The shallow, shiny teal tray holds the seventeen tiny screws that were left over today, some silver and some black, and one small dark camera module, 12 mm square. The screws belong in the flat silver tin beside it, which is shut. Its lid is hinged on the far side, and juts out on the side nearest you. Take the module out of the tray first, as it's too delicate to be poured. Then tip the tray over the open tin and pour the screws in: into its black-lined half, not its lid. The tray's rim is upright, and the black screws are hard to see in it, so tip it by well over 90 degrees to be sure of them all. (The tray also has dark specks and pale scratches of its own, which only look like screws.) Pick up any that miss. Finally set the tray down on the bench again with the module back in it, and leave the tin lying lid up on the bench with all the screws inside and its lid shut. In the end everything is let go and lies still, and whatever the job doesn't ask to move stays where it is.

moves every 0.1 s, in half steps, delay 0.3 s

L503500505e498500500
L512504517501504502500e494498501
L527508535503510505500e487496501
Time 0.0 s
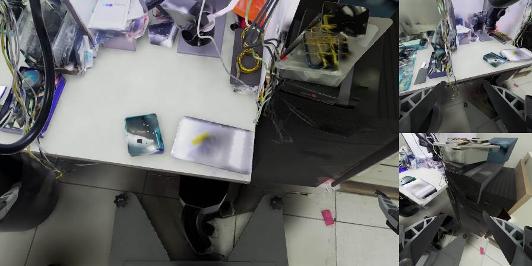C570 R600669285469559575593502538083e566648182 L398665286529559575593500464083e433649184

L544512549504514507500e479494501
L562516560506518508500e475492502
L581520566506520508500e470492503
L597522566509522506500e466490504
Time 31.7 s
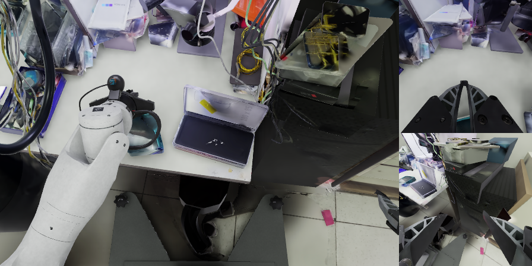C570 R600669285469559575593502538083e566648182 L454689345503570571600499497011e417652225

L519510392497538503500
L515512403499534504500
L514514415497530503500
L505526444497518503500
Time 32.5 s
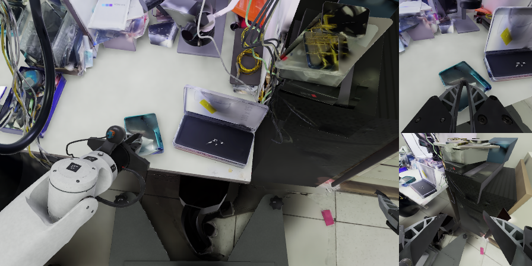C570 R600669285469559575593502538083e566648182 L461692317528570566592500461011e395634212

L501506496498500500514
L502500500500500500508
hold
hold
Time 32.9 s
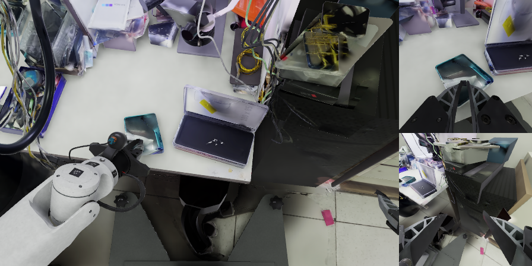C570 R600669285469559575593502538083e566648182 L461696316528571565592500461023e395634211

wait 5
L499482496
L497464493
L511448496501502496500
L524442502502504492500
L558438516503506486492
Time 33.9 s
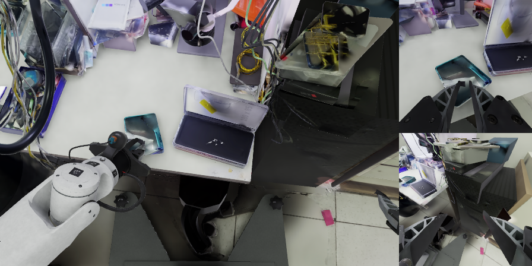C570 R600669285469559575593502538083e566648182 L461692316528571565592500461023e395634211

L583438530505508481492
L604430539506512475489
L607426542504514474493e536538564
L603428541502512474488e536532572
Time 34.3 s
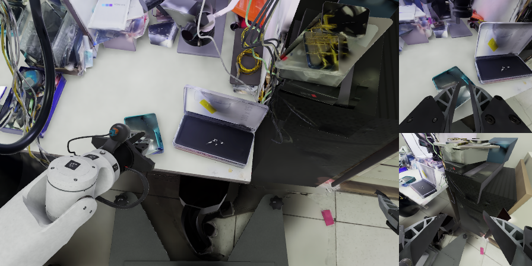C570 R600669285469559575593502538083e566648182 L474679319539566564589490456015e398637217

L598430539502512476491
L569450529500510482500
L546464521501506488500
L520486511e496492526
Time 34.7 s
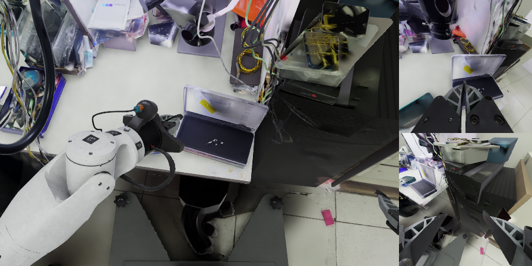C570 R600669285469559575593502538083e566648182 L494666325555558560582476448000e405644227

L507494504e486486515
L496500501
hold
hold
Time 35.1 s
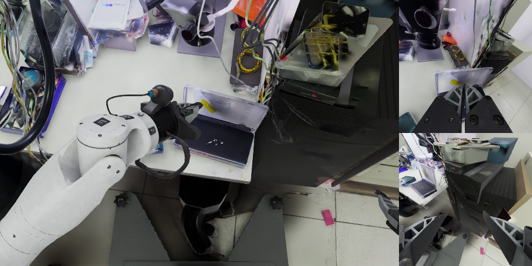C570 R600669285469559575593502538083e566648182 L499663327559556558580473446000e407645232

hold
L504498517
L508496537
L515502565e514492561
L521508585e521486577
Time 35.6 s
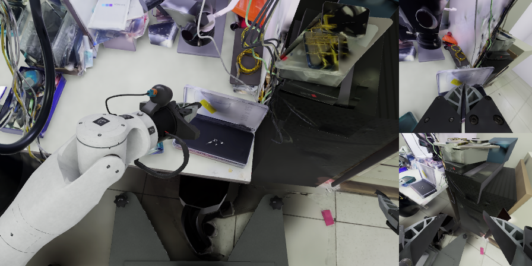C570 R600669285469559575593502538083e566648182 L499663328558556559580473447000e407644235

L519522587
L519532578
L513538548
L508534527
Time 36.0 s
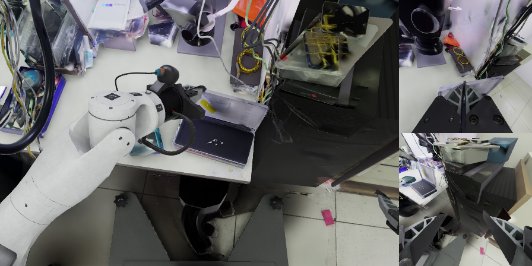C570 R600669285469559575593502538083e566648182 L502666343559556559580472446000e411643245

L499518494
L493504470e477494482
L487500441e462492462
L481504424
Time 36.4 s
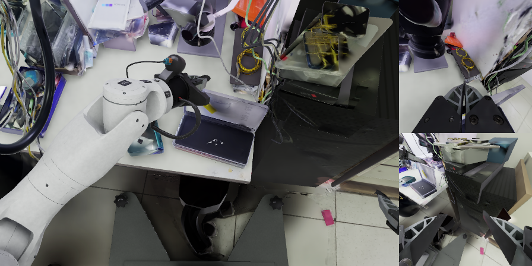C570 R600669285469559575593502538083e566648182 L503672348559556559580473446000e412643248

L479516415
L479522415
L479534417
L480544421
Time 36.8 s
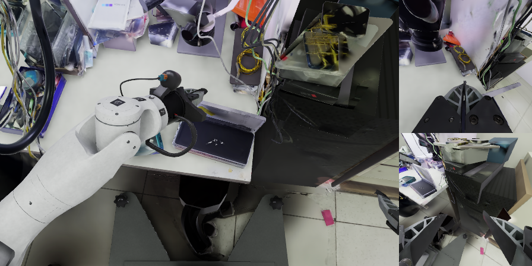C570 R600669285469559575593502538083e566648182 L501672336559555559580473446000e406641241

L481556426
L484562426
L488570440
L491574453
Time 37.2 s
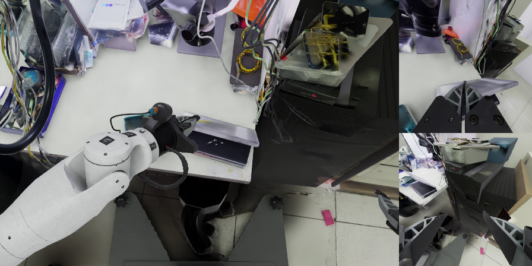C570 R600669285469559575593502538083e566648182 L497678322559555560580473446000e400639230

L492560471
L495542485e508510483
L497524493e507510487
L499516496
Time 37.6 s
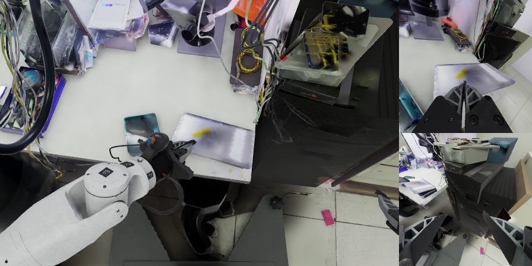C570 R600669285469559575593502538083e566648182 L495691313559556559580473446000e397637223

L500508498
L500504498
L500498498
L500492498
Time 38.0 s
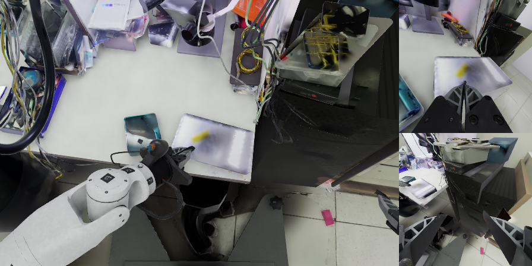C570 R600669285469559575593502538083e566648182 L495694312559556559580473446000e398638222

L500494498
hold
hold
hold
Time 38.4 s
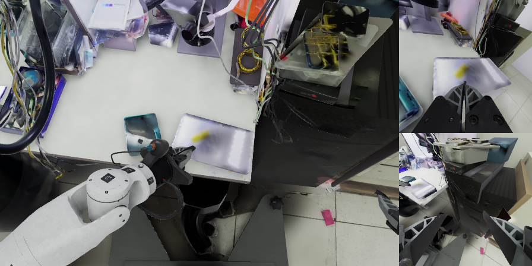C570 R600669285469559575593502538083e566648182 L495693312559556559580473446000e398638222

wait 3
L497484497
L494466492
L476452490502500500514
L459448484503498503513
L442462484503496505528
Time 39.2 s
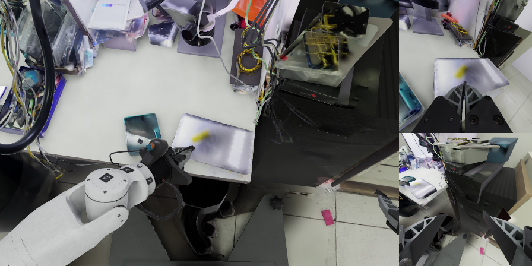C570 R600669285469559575593502538083e566648182 L494688311559556559580472446002e395634221

L438476483503496505520
L434482482503496507530
L437484481503498507521
L434484482503498507530
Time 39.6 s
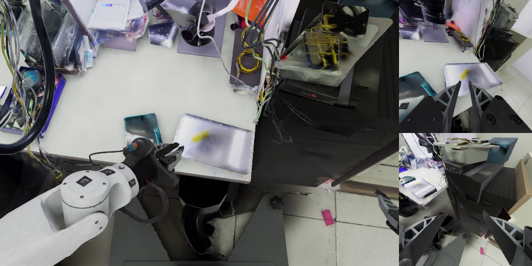C570 R600669285469559575593502538083e566648182 L484681309556556561582475448030e388624219

L435486480501496506521
L446490483501498506522
L457494484501500506512
L478496491501500504506
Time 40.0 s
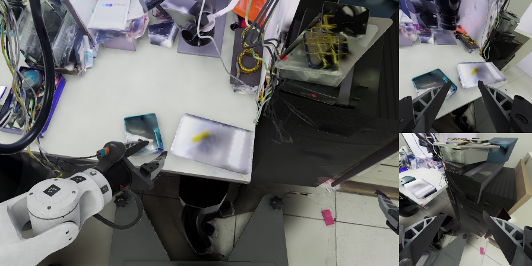C570 R600669285469559575593502538083e566648182 L471676306552556565584479450070e381607218

L493502494
hold
hold
hold
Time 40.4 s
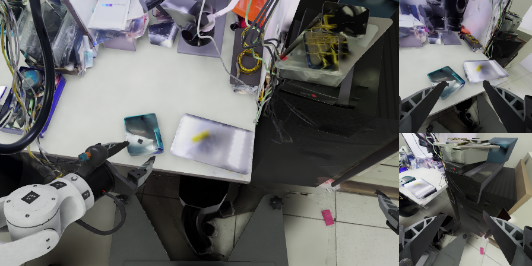C570 R600669285469559575593502538083e566648182 L466675304550557565585481450081e379595221

hold
hold
hold
hold
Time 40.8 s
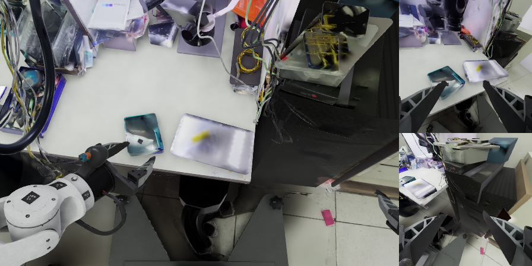C570 R600669285469559575593502538083e566648182 L466675304551557565585481450081e379595221

hold
hold
hold
hold
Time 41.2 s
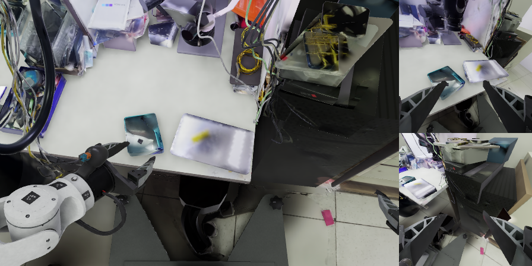C570 R600669285469559575593502538083e566648182 L466675304551557565585481450081e379595221

hold
hold
hold
hold
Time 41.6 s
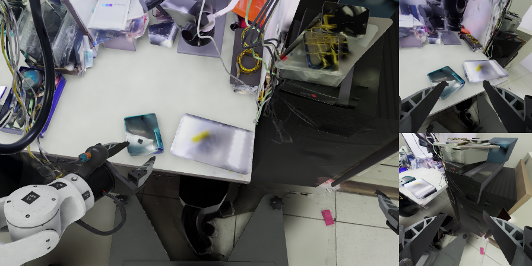C570 R600669285469559575593502538083e566648182 L466675304551557565585482450081e379595221

done
